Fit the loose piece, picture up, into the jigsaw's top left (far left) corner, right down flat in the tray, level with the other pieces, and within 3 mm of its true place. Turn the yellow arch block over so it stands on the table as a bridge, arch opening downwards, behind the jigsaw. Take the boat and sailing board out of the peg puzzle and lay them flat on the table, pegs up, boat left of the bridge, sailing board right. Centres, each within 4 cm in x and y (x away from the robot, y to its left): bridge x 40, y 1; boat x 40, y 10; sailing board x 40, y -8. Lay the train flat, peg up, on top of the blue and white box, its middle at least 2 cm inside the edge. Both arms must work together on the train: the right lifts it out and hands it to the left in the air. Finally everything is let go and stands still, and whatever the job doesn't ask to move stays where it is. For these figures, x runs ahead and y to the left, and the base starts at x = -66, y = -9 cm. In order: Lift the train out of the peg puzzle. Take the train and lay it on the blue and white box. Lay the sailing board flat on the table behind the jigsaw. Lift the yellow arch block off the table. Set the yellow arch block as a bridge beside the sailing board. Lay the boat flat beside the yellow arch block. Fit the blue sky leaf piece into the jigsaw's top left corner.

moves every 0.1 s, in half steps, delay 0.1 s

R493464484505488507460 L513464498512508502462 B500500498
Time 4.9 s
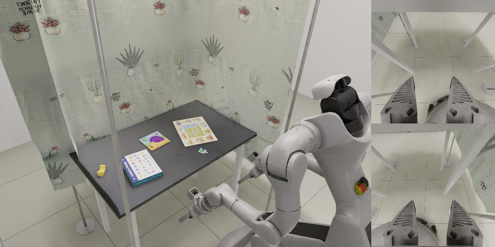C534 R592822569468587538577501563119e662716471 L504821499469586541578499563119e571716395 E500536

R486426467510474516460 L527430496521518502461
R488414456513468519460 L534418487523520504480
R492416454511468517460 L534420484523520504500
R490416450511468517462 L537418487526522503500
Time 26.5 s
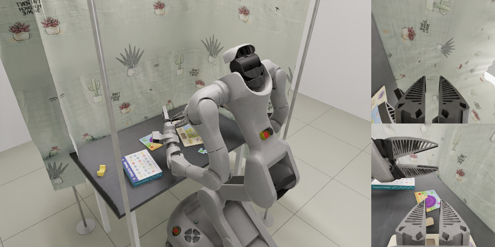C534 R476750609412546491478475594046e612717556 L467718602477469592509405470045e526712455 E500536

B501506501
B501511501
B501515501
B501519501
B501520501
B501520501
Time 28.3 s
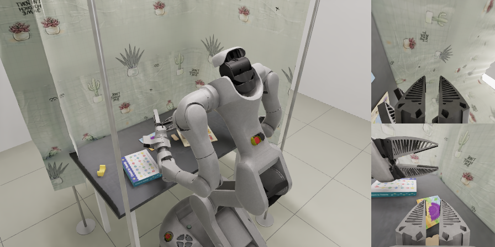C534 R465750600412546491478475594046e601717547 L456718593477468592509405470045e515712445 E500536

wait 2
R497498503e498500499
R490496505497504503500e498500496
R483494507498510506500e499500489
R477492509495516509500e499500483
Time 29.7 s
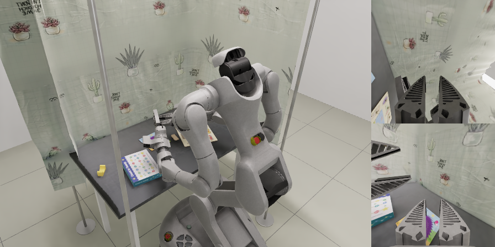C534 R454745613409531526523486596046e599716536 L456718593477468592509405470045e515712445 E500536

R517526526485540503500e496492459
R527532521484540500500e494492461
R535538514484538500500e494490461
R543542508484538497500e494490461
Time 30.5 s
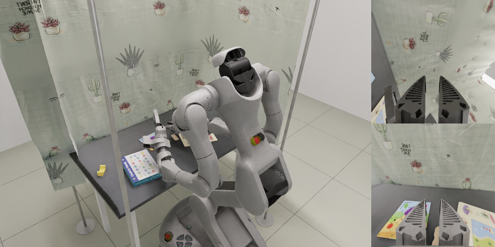C534 R468758620436542564571501571046e597713522 L456718593477468592509405470045e515712445 E500536

R550538479488524492500e497490473
R542532478489520491500e496492478
R535526480491516492500e494492482
R524518484494510495500e496494486
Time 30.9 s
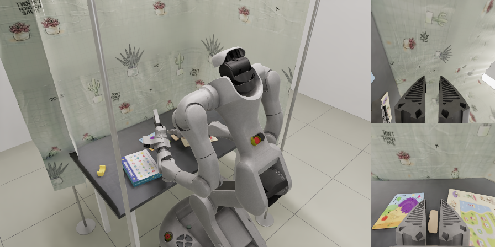C534 R478765617451551571582500557046e596711517 L456718593477468592509405470045e515712445 E500536

R513512488497506497500e499496492
R507506492e501498496
R501504496
hold
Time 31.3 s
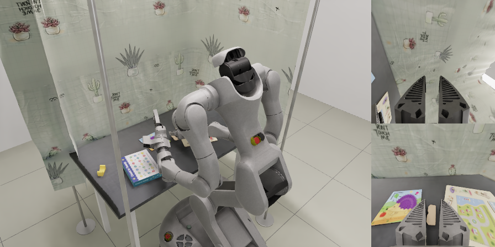C534 R480767615453552571583500555046e596711516 L456718593477468592509405470045e515712445 E500536

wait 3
R500506497
R500510497
R498512499
R498510499
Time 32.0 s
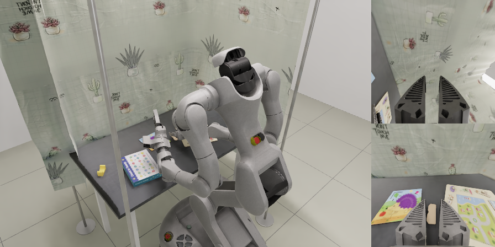C534 R480769615453552571584500555046e596711516 L456718593477468592509405470045e515712445 E500536

R497508497
R496506499
R496506499
R494504500
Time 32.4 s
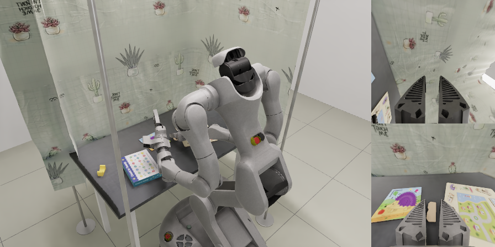C534 R480771615454552571584500555046e596711516 L456718593477468592509405470045e515712445 E500536

R494502500
R494502500
R494500500
R494500500
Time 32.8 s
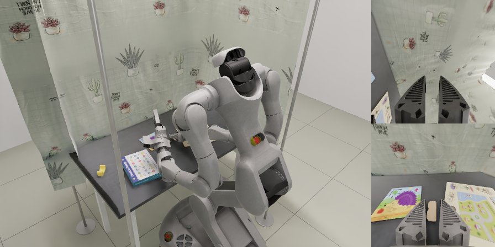C534 R480772615454552571584500555046e595711516 L456718593477468592509405470045e515712445 E500536

R494500500
R494502500
R494502500
R494502500
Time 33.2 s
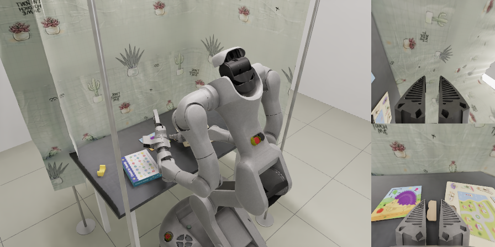C534 R480772615454552571584500555046e595711516 L456718593477468592509405470045e515712445 E500536

R494502500
R494502500
R496502499
R496500499
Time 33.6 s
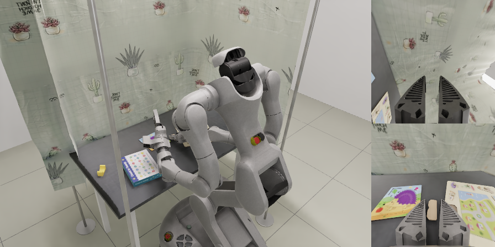C534 R480774615454552571584500555046e595711516 L456718593477468592509405470045e515712445 E500536

R494498500
R494498500
R496498502
hold
hold
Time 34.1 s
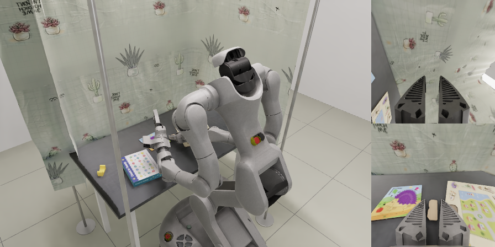C534 R479773614453552571584500555046e595711516 L456718593477468592509405470045e515712445 E500536

hold
R500500500500502500467
R500500500500502500467
R500498500500500500485
R502498501500500500488
